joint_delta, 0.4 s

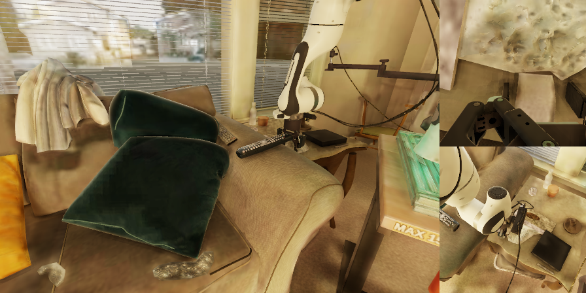R joints -7 52 -9 -122 24 173 -110, 470 -186 7, -2 -5 -100, -96 29 0, 66. Camera 224 786 462, 51 -75 -42, -83 -56 0

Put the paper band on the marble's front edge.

R510500493500499495504462
